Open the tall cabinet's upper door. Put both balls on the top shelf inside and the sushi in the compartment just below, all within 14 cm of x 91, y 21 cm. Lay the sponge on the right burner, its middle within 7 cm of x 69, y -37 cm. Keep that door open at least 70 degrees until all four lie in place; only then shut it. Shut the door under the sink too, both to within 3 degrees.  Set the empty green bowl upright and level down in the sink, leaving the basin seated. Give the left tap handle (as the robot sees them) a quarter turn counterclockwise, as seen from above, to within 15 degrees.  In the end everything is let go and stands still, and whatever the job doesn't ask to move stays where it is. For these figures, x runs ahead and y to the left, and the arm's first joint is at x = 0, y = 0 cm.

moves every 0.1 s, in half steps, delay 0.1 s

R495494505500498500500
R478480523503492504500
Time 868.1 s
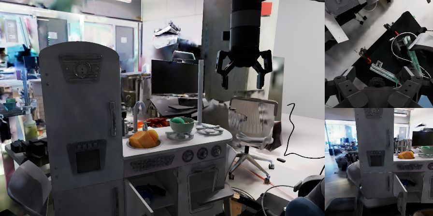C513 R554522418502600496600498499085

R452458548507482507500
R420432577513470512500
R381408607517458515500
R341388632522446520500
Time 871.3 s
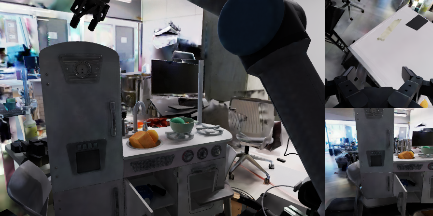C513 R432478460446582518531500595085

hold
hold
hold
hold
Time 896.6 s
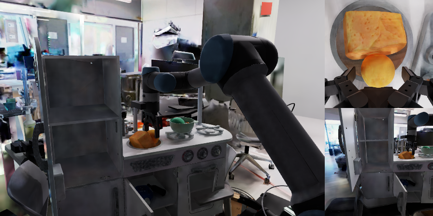C513 R487589515501600500445501583085

R502514500
R502510500500498500460
R502508500500498500460
R502506500500498500460
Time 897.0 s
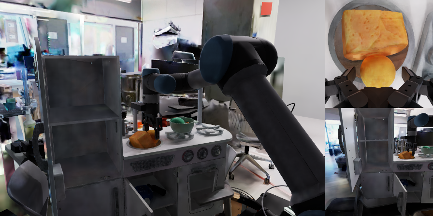C513 R487590515501600500445501583085

R502504500
R502504500500500500460
R502504500500500500460
R502502500500500500460
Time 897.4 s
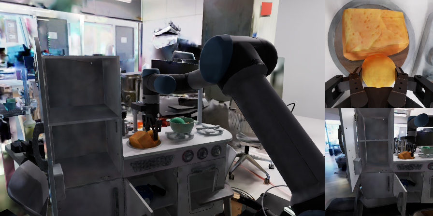C513 R487591515501600500444501583051

R500500500500500500460
R500500500500500500460
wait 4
R500452500
R500406500
R501374496500504502490
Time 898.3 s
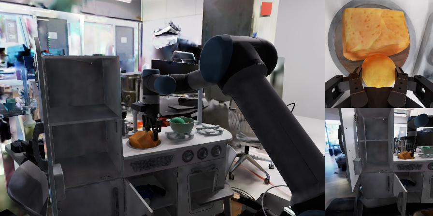C513 R487590515501600499444501583051

R500352492501506506490
R501352473503514516490
R504358456505520524490
R506364438505530534490
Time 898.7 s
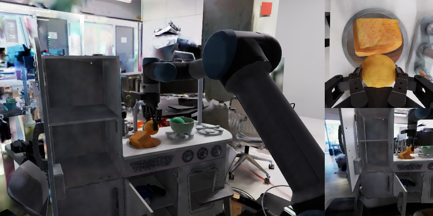C513 R487575513498600499447500585051

R507370423506536540490
R507374413505540544490
R508376407505544546490
R509376402505544548490
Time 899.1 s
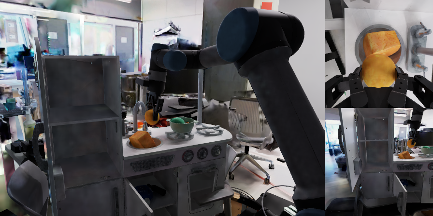C513 R488561504482598502461491592051

R511378400506544550490
R509404423503534538490
R506430446504524528490
R504454469503514516490
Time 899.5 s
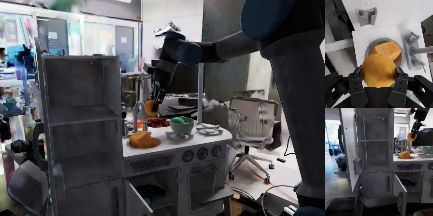C513 R489550494466594508479485597051

R503468483502506510490
R502476491503504505490
R501480496
R502484498
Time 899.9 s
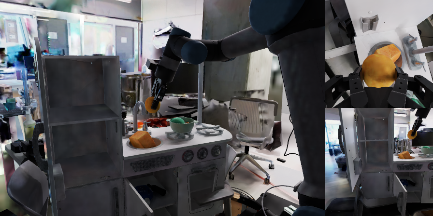C513 R489547492463593509482483597051

R500490500
R500494500
hold
hold
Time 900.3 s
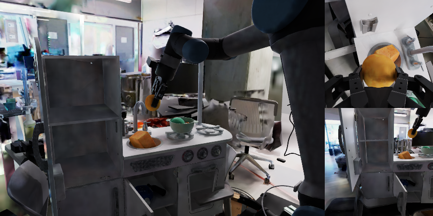C513 R489545492462592510483482597051

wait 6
R500504502
R500504500
R500504500
R500504500
R500504500
R500504500
hold
hold
hold
hold
R492504491502500498490
R471512465507506493490
R442522426518514488490
R413528379530524486490
R394522336543532489490
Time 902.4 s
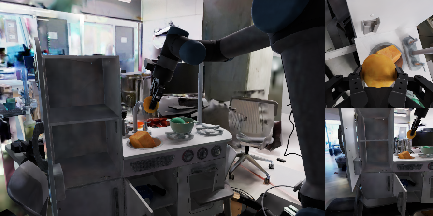C513 R485549487467593515485480597051

R389510300553540498490
R397494280557544509490
R417480278557544519490
R441470296550540527490
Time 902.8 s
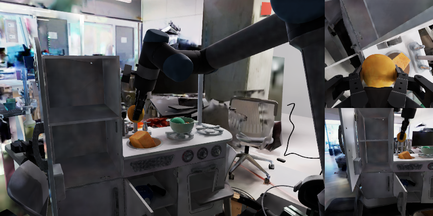C513 R471552463473588539500460592051

R464466338540530527490
R480470390527520521490
R491474434515512515490
R497480464508506509490
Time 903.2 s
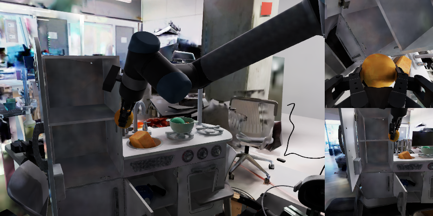C513 R467550446471578555515447584051

R498482482505504505490
R500484490
R501486494
R501486496
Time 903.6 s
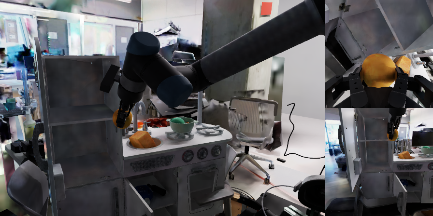C513 R467549444471577557517446582051

R502490498
R502494500
hold
hold
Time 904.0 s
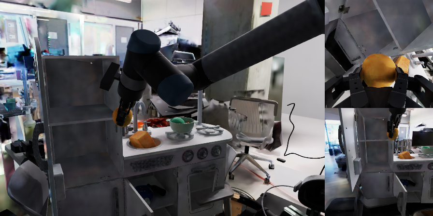C513 R467547443470576557518445582051

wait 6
R484500509499502506490
R440492534498508521490
R379484569494518544490
R315478606491528569490
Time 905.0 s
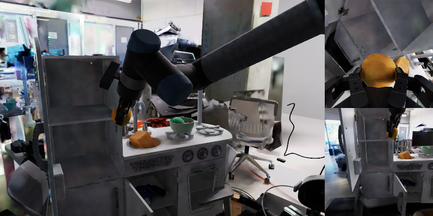C513 R463547445468575557522447582051

R264478635488534592490
R304484612489528578490
R291492619487528586490
R293502619483524589490
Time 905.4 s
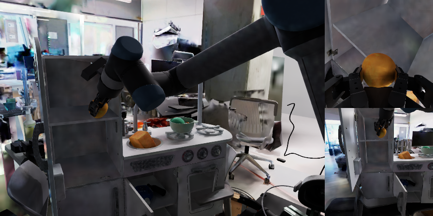C513 R438543459451564560548462579051

R295512616480522594490
R315520604479518588490
R357522579483514571490
R406522551487508547490
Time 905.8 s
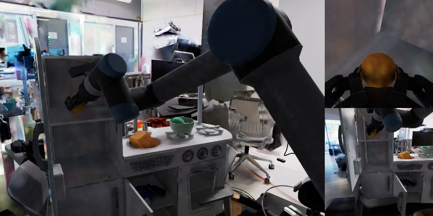C513 R415544473436547561564489576051

R445518529493504528490
R473514516495502515490
R485512507497500507490
R493510504
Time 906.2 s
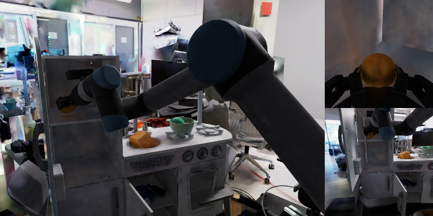C513 R408545476432541560566499575051

R495510503
R496508503
R498506502
hold
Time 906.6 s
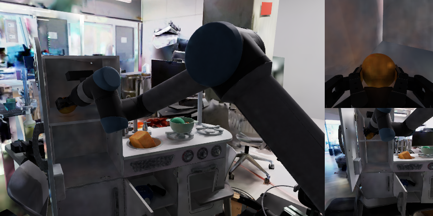C513 R408546477431541560566500575051

hold
hold
hold
hold
R502498498500502500532
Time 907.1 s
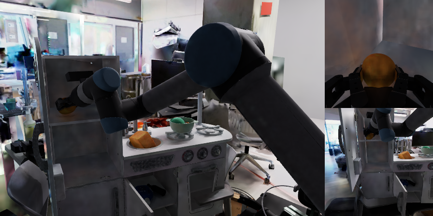C513 R408546477431541560566500575051

R502498498500502500532
R500498498500500500532
R500498498500500500532
R499498496500500500527
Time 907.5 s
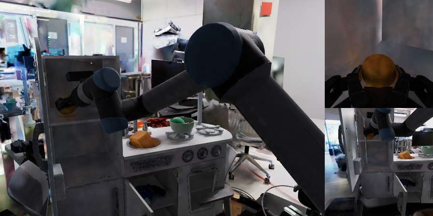C513 R408546477432541560566500575070

R499498496500500500513
hold
hold
hold
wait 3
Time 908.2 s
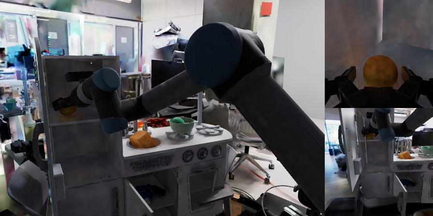C513 R408546476432541560566500575083

R500496502
R500496502
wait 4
R505496497500498498500
R524496487498494488500
R553498469495488473500
R591504445491480457500
R630512415487472444500
R669520385481466434500
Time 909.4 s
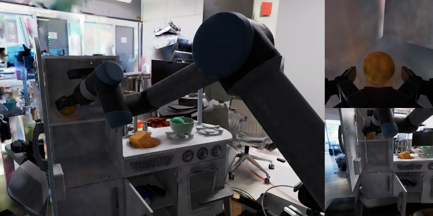C513 R415546472434551556562494579083

R702532356476460429500
R664528380479468445500
R677538363477466445500
R683544353474464450500
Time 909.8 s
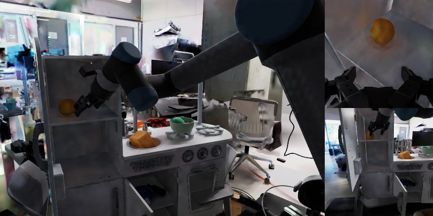C513 R436548457443571541547487587083

R689548344472464453500
R678548348473466458500
R643542376477472468500
R597530415484482479500
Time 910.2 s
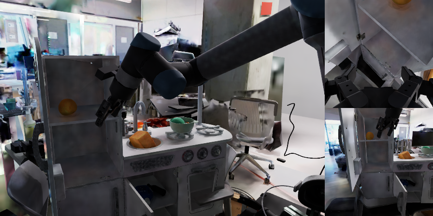C513 R457553439454585525531489594083

R557522450489490488500
R531514473495494493500
R516510487
R507508495
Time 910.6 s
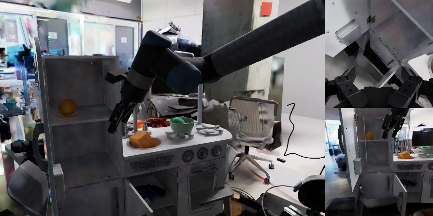C513 R464554433457588520526491596083

R504508497
R502506500
R502504500
hold
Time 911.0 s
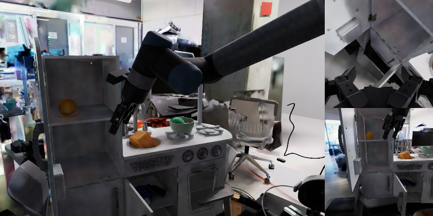C513 R464555433457588519526491596083

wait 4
R500500518500500498500
R507502566501500494500
R519504639499498486500
R544512722499496476500
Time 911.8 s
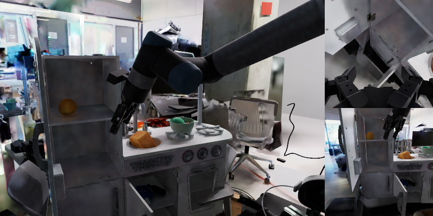C513 R465555437458589520526491596083

R541512696498496478500
R570520749495494474500
R560518690496494480500
R597526742491492477500
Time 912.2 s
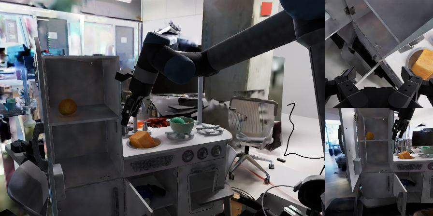C513 R471556463467593518523489597083

R580522686492494481500
R622530735489492478500
R599526680491494484500
R643532718486492482500
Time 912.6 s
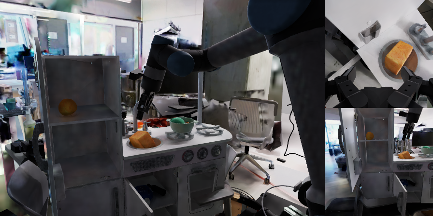C513 R483558489474596514519490598083

R615528667489494486500
R652534692485492487500
R675538694483490487500
R645532655486492491500
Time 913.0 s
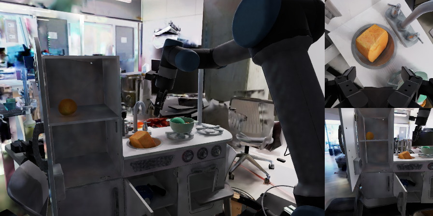C513 R499560511480598509516494599083

R646532640486492491500
R617528605489494494500
R582524571491496496500
R552520545493498497500
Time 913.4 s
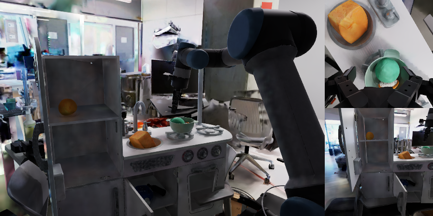C513 R515562527483598504512499599083

R527516525
R513514514
R505512507
R501512504
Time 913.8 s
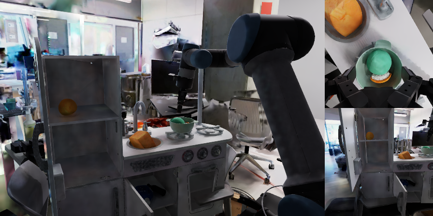C513 R519563530483599502512500599083

R501510504
R498508502
R498504500
hold
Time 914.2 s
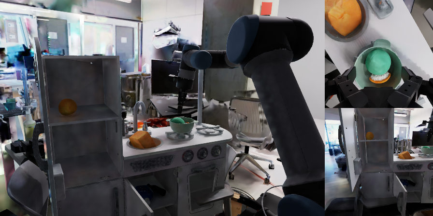C513 R519565530483599501512501599083

hold
hold
hold
R500510498502496502485
R502522498502494502485
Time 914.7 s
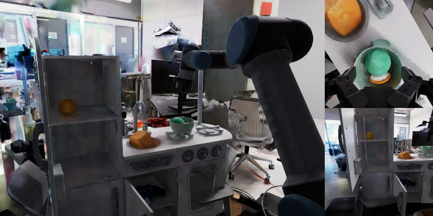C513 R519565530483599501512501599083

R502532498502492502485
R503538495500490502490
R505538497500490502500
R502542498500492502500
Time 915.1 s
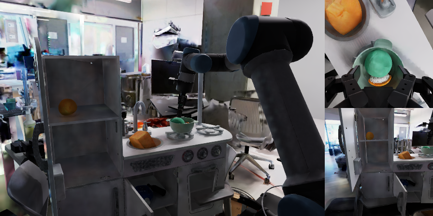C513 R519569530483598501508500600068

R500546498
R496550499
R494550499
R496540499
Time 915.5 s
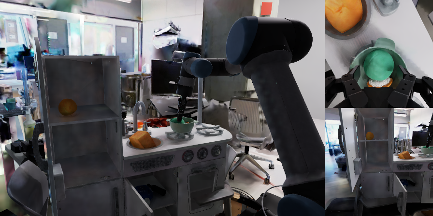C513 R519574530482598501506500600068

R496530499
R498522498
R498516498
R498512498500500500460
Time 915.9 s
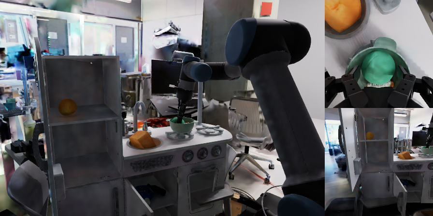C513 R518577530482598501506500600068

R498508498500500500460
R498506498500500500460
R498506498
R497506496498500500460
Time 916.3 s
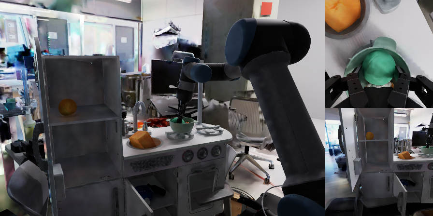C513 R518577530482598502506500600051

R499506496498500500460
R500504498498500500460
R500502498500500500460
hold
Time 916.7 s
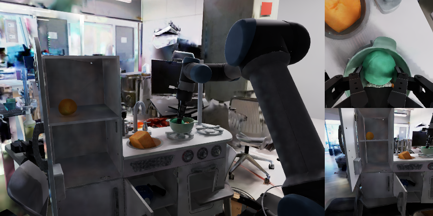C513 R518578530482598501506500600052

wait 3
R506462499
R510424498
R510402490503504504490
R509384484505510507490
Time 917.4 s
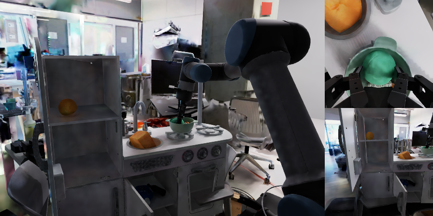C513 R518575529482598500506501600052

R503382473511520516490
R497386464515528524490
R493394454518536529490
R489400447520540531490
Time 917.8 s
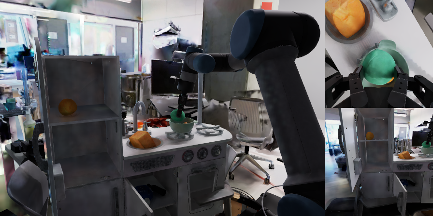C513 R518564526476597505515498599052

R487404444523542532490
R486406442523544532490
R486408442523544534490
R488408441523544534490
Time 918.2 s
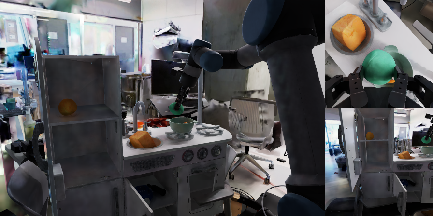C513 R516555519465592518533494594052

R491426455518534527490
R496442468514522518490
R498458482508512511490
R500470490507506505490
